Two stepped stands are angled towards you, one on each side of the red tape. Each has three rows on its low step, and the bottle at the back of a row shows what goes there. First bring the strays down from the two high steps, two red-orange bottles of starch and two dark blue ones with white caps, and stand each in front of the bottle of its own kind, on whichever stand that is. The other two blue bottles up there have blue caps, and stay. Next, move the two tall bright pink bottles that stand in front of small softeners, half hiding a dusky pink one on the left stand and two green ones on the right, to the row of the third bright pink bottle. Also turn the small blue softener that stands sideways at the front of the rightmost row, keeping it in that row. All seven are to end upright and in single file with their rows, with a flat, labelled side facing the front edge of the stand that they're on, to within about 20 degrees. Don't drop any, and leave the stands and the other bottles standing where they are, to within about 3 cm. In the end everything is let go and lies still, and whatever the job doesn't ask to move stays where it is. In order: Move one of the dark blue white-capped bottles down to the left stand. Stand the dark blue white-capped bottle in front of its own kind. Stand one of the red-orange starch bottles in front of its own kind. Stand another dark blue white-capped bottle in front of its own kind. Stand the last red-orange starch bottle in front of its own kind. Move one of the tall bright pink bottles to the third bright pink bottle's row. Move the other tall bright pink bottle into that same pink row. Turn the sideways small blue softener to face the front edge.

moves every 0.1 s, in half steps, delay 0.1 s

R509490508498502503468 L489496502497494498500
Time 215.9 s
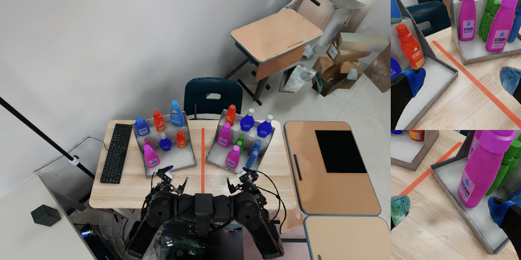C560 R550790354459541581585486551092e574751261 L479779351558524578580504440092e440751259

R519478519495506508468 L478492505494490494500
R533462533496510507482 L463486509495484497500
R538450544498512506500 L455484511494480501500
R530458534499508504500 L466486509497484501500
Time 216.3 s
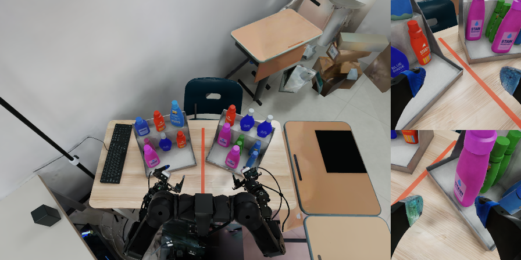C560 R554786358461544581588493546061e576751263 L474778353551526582585501447092e440749258

R530460534499508504500e527492525 L466484509499484502500
R535456537497510505500e531492530 L456484509497480501500
R543448544498512503500 L450480511497478501500
R543448544498512503500 L450482511496476502500
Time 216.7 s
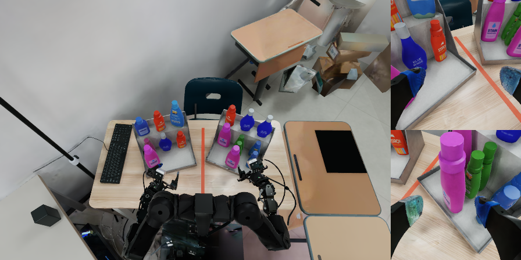C560 R561778365464545582591498541061e582751268 L465774355540528587591501458092e440748257

R543448544499514502500 L449478512496476502500
R545450544498514499500 L449478512496478499500e497494498
R544450543498512499500 L449478512497478501500
R545450544500514500500 L453482510497480501500
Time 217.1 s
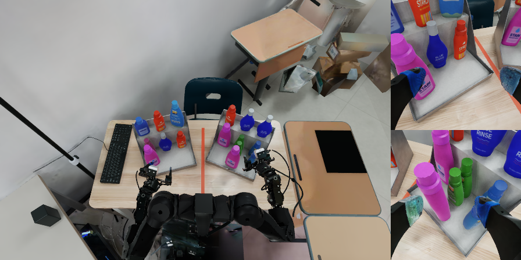C560 R569768374470546583594500534061e587749276 L455770357524531592597501475092e441747256

R545450541500514500500 L455480511497480501500
R545452541498512499500 L458482509497482501500
R544452543498512499500 L466482509499484502500
R542454542497512501500 L469482511500484500500
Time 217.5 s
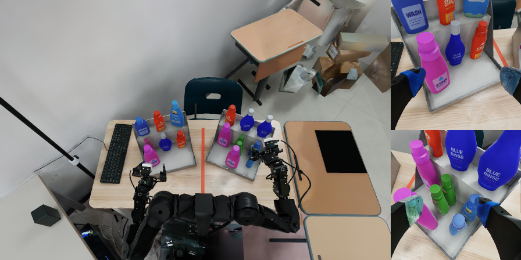C560 R578757382478547586597499526061e592745285 L445768359510534593599501489092e441747256

R540456541497512501500 L476484511500488500500
R543456540497514501500 L480486509500492500500
R541460536497514501500 L484488506501494498500
R526476522498508499500 L490492505
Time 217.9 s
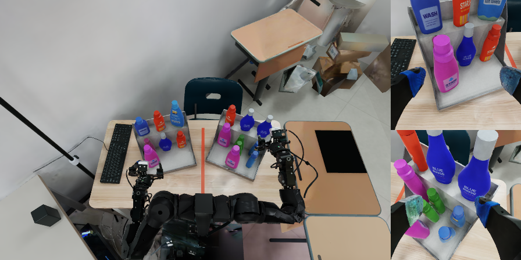C560 R586748390485548586598499518061e596739293 L440765360503535594600501497092e440748257

R521480519497506501500 L498496503
R520482520496506502500e496504531
R522474521500508500500e494508532
R514482519
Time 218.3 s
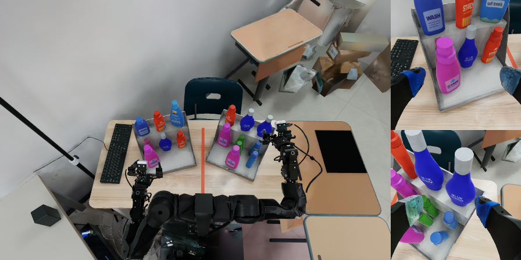C560 R591743394489549586599499513061e597737298 L440765360502535594600501498092e440748257

R511490512
R511492509499504502500
R506494509
R505492510
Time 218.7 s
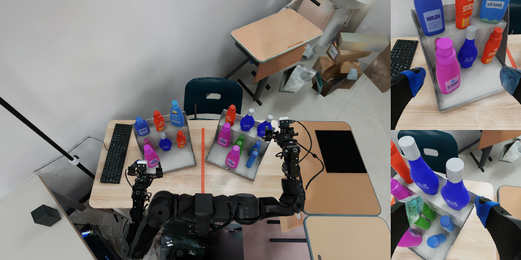C560 R593740397491549586599499511061e596737302 L440764361502534594600501498092e440748257

R508494510499504502500
R508494510
R505496508
R502498504
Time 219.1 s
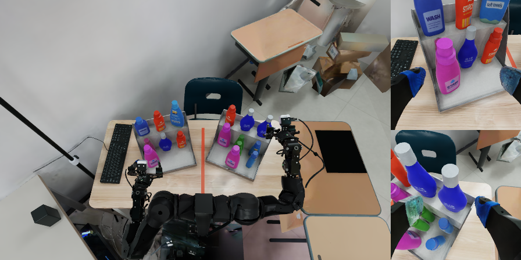C560 R595738398492550587600499509061e596736304 L440764361502534594600501498092e440748257

hold
hold
hold
hold
hold
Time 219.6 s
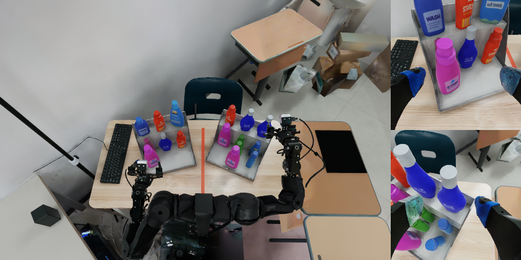C560 R595738399493550586600499509061e595736305 L440764361502534594600501498092e440748257

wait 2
R498506513
R496514524
R493524536
R495524544
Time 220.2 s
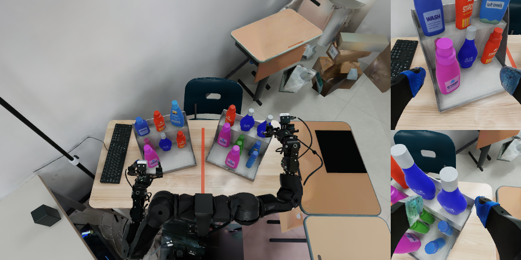C560 R595741402493550586600499509061e594738308 L440764361502534594600501498092e440748257

R494524546
R495522540
R497514522
R500510519
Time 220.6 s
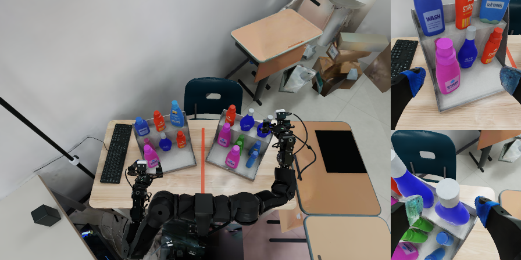C560 R593746410492550586600500509061e590740315 L440764361502534594600501498092e440748257

R500508522
R497506515500498500460
R499502504500498500460
R502498501500500500460
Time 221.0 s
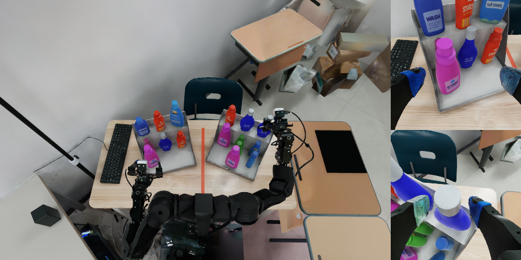C560 R593747413492551586600500510037e589740318 L440764361502534594600501498092e440748257

R503500499500500500472
R502498501502500501472
R503498499502500501472
R503490499
R502482501
R500470500
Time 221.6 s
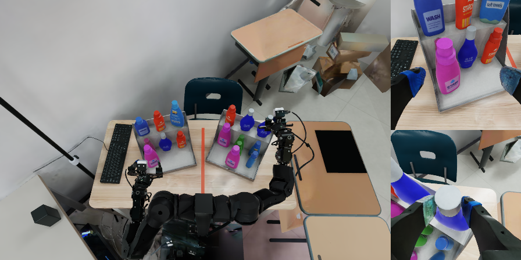C560 R593747413492551585600500510028e589739318 L440764361502534594600501498092e440748257

R499456502
R497460505
R498476503
R497490501
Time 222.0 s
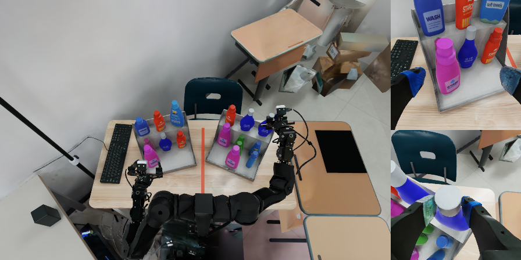C560 R593743413492552585600500510028e589738320 L440764361502534594600501498092e440748257

R497492501
R498488503
R498488503
R499488502
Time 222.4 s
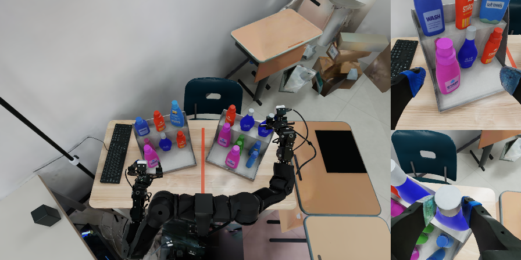C560 R593743413492552585600500510028e589738320 L440764361502534594600501498092e440748257

R499492502
R500494500
R500496500
hold
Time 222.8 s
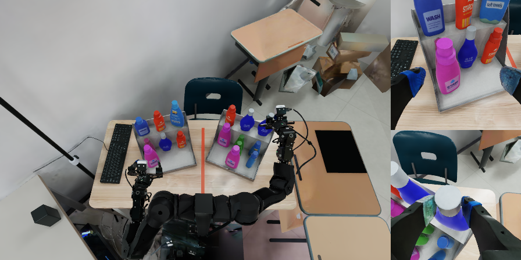C560 R593742413491551585599500510028e589738319 L440764361502534594600501498092e440748257

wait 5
R490496486500498500490
R480488472500494500490
R464484460499490497490
R451482454499488497490
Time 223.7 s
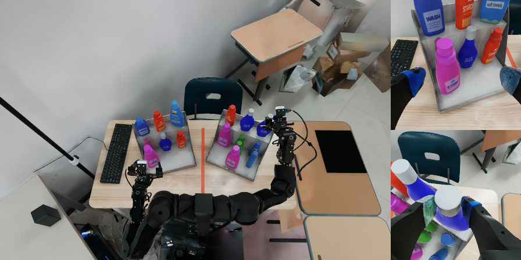C560 R590740409489551586599500513028e590738317 L440764361502534594600501498092e440748257

R457488463498490499490
R452490471498490499490
R443494475498490499490
R430494476500488500490
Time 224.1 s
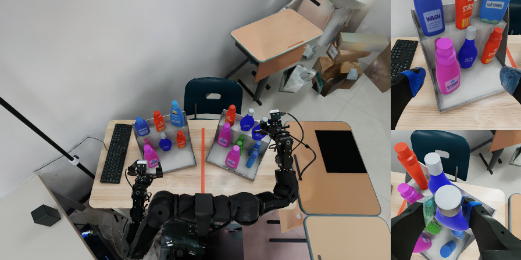C560 R580737402483551584598500520028e592738312 L440764361502534594600501498092e440748257

R430500483500490500490
R427506491498490499490
R422512495498490499490
R423514498498490499490
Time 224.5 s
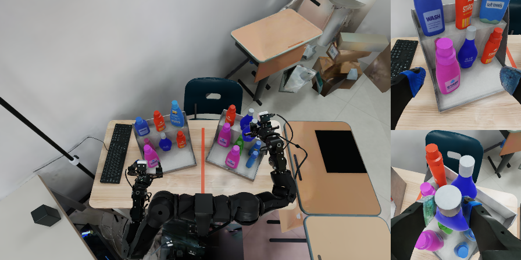C560 R567736400477550583597500526028e591740313 L440764361502534594600501498092e440748257

R425514499498490499490
R426514500499492497490
R426518497498492499490
R424520496498492499490
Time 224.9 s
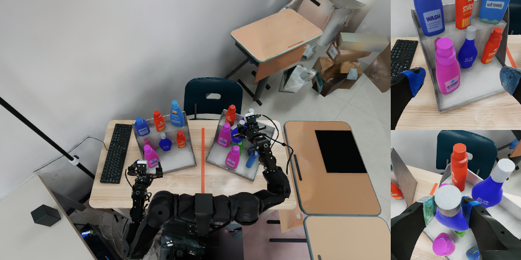C560 R552739399473551582595500532028e587743317 L440764361502534594600501498092e440748257

R426522497498492499490
R427524495500492500490
R427526495500492500490
R427528495500492500490
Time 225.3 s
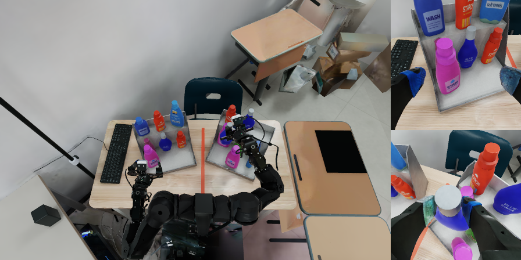C560 R538743399469551580593500536028e582746321 L440764361502534594600501498092e440748257

R428530494498492499490
R429530492501494498490
R429530492501494498490e458526513
R427534491500492500490e456528509
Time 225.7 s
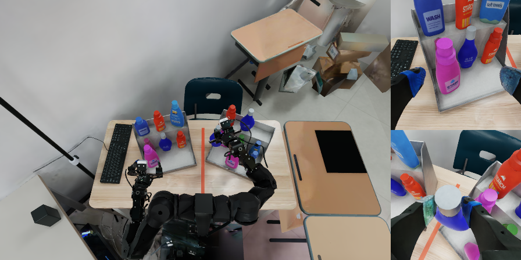C560 R524749398466550579592499540028e576750325 L440764361502534594600501498092e440748257

R430538490497492501490
R434540491498494499490
R433540492498494499490
R432540491498494499490
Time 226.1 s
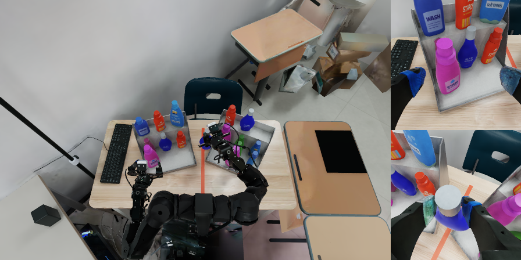C560 R510755396462550577590500544028e568754326 L440764361502534594600501498092e440748257

R434540491498494499490
R434542491498494499490
R436544489499494497490
R436544489499494497490e449522491
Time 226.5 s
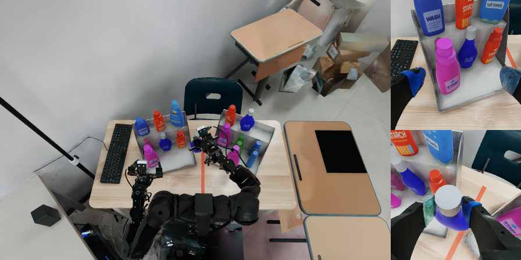C560 R498763395459551576588500548028e560758327 L440764361502534594600501498092e440748257

R440550490e451524487
R441556488498494499490
R448552492501494498490
R461554491
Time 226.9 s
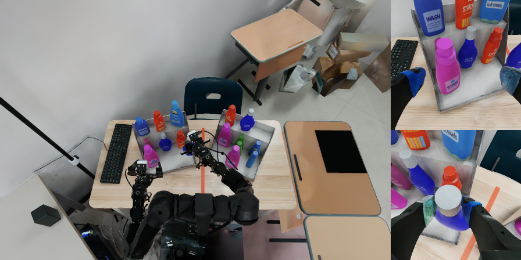C560 R487772393457550575587501550028e552761325 L440764361502534594600501498092e440748257

R471550493
R480544494
R483530494
R485524493499496497490
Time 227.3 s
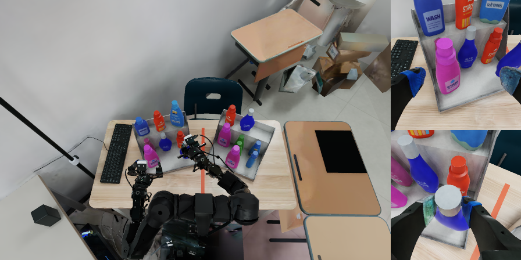C560 R483781393456551574587501550028e549763323 L440764361502534594600501498092e440748257

R489522495e501498503
R491520496
R492516497
R495512497
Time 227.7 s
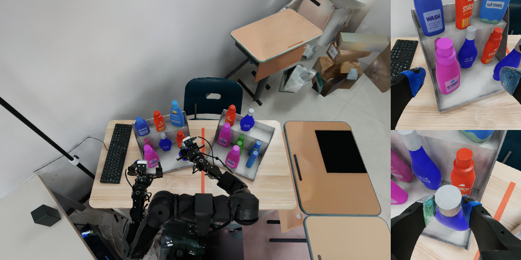C560 R481785392455552573585500552028e549763323 L440764361502534594600501498092e440748257

R493512496
R493514496
R492516495
R490510493500496500532
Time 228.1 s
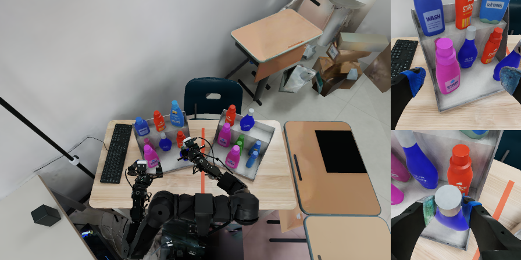C560 R482787393456551574586500551028e548764322 L440764361502534594600501498092e440748257

R490504493500496500532e501496506
R493508493498498499526
R497510493498498496507
R500514493
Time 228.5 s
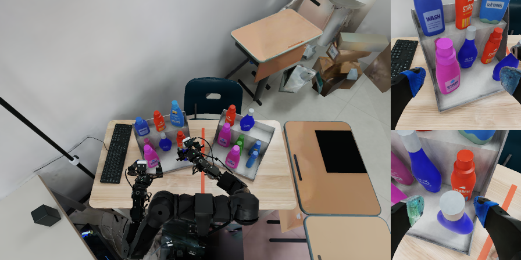C560 R480786393454549574585501552059e548763323 L440764361502534594600501498092e440748257

R500514493
R499510494
R501506496
R499504497
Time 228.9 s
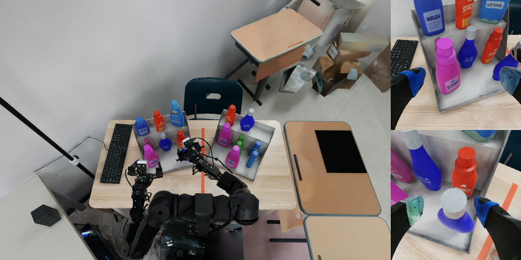C560 R480787392454550574585501553059e549763323 L440764361502534594600501498092e440748257

hold
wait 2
R507488490
R512476482
R527460473503502502500 L511506509499498502469
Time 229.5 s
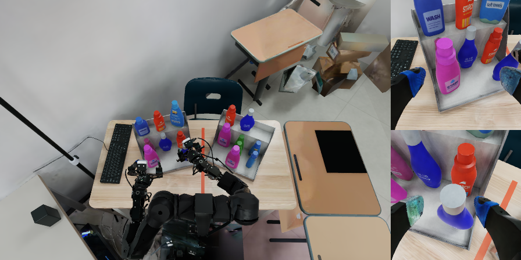C560 R481786391455551573585500552059e550763323 L440764361502534594600501498092e440748257

R538456463503504502500 L522514517499498502469
R529468471 L526510515499502497482
R534474474505504503500 L535514520
R554482473505508503500e536516452 L545520527497498501500
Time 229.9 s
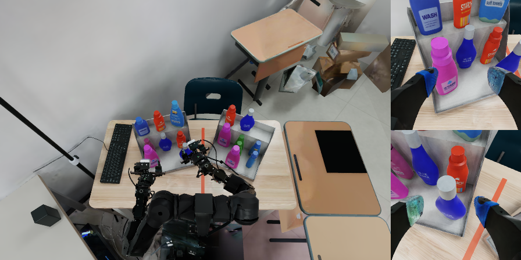C560 R488779386457549575587500550059e557764319 L443766363500535594600501499061e439751260

R563484472505508503500e538518441 L554522530
R563484477506508506500 L562518529498500499500
R567484482507510504500 L567518529497498498500
R569488483508512503500 L574520529498498496500
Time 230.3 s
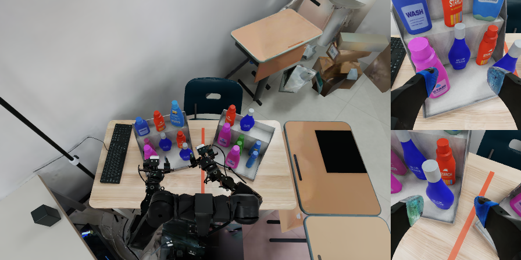C560 R500778380460547579589499545059e565766310 L452771369497537593600503502061e439757268

R543488490505508503500e515506455 L549510520
R544492491505506503500e511506450 L550516518498498496500
R558490488507510504500 L555520522496494499500
R575492487506512502500 L577524524493498496500
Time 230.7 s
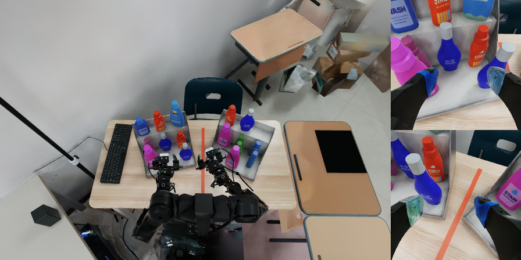C560 R511777377464544583592499540059e570766301 L462774373494538592600502506061e444764275

R543490492503506502500 L548512517e553530520
R544490491506508502500e516492460 L541510515e557524511
R559490486507510504500e520486447 L539516513498494499500
R573494483506512502500 L551520517496496499500
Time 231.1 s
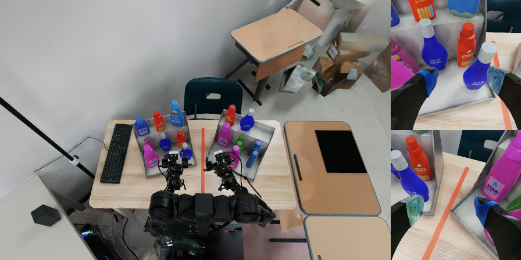C560 R522776375469541586594500534059e577762292 L472777376493540591600502507061e454770281

R574488486507512500500 L548516514495498497500
R571488482506512502500 L536512511e540508512
R571486482506512502500 L528510509e538506508
R569484478504514501500 L518508505
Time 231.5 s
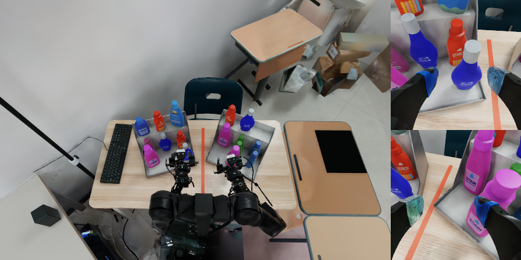C560 R537775371477538590597500525059e583756282 L480780379491542590600501510061e462773284

R569480475506514499500e513462447 L508504503
R561480475504512501500e505464448
R536488488503508502500
R528486490503506499500
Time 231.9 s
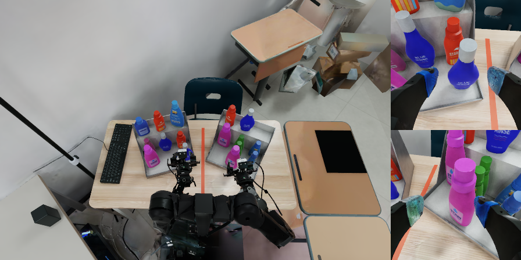C560 R550773366485536592599500516059e586748272 L481780379491542590600500510061e464773285

R530484486503508499500
R530484486503508499500
R525486490503506499500
R519486493
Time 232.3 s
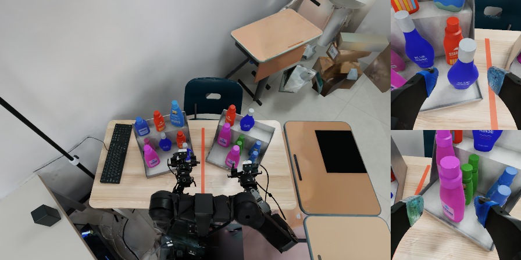C560 R556771363490536593599499511059e587744268 L481781379491542590600500509061e464773285

R513488494503504499500
R513488494
R513488494
R513488494502504501500
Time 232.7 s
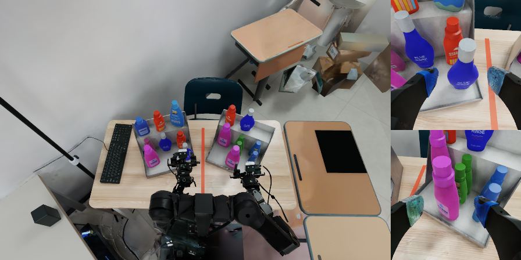C560 R559770362492536593600499509059e587741265 L481781379491542590600500509061e464773285

R512490496
R509490497
R506492499
R502494501
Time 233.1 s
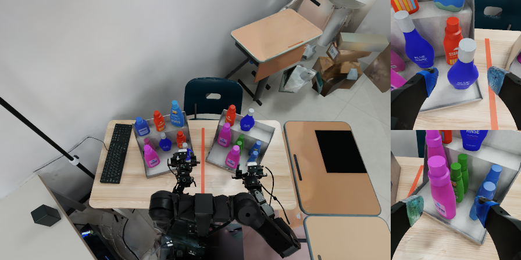C560 R561769361493536593600499507059e586740264 L481781379491542590600500509061e464773285

R499494502
R500494500
R500494500
R501494503
R499496502
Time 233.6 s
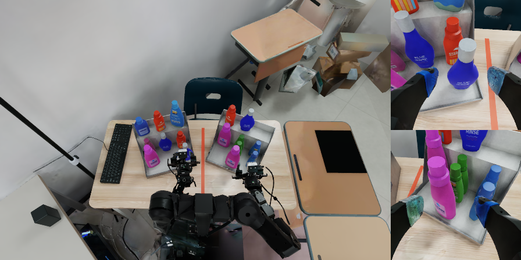C560 R561769361493536593600499507059e586739263 L481781379491542590600500509061e464773285

hold
L502504511500498500500
L502508523
L502512537
L499514545500496500500
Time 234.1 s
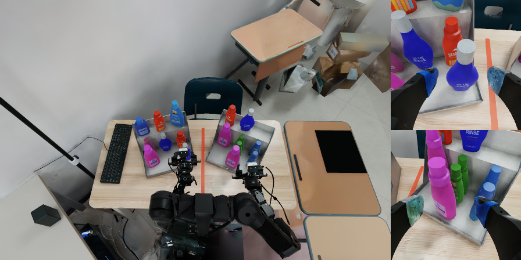C560 R561769361493535593600499507059e586739263 L482782382491543590600501509061e465773287

L495516544
L496514543
L495508526
L495506518
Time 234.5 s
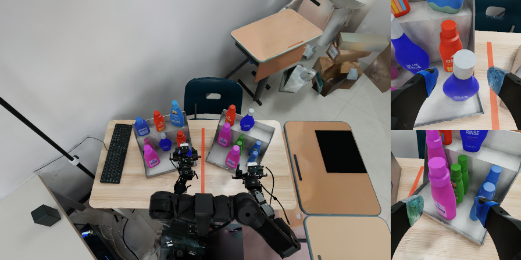C560 R561769361493535593600499507059e586739263 L482785390490543590599501511061e467774293

L494506520e490498522
L495504516500498500460e489498517
L493498510502498501460
L498498503500500500460
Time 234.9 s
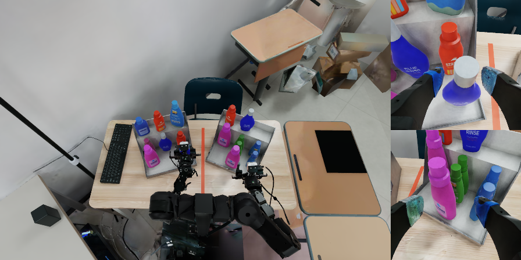C560 R561769361493535593600499507059e586739263 L482786393489543590599501511037e466774296

L497500501500500500472
L497498501500500500472
L497500501500500500472
L496490502
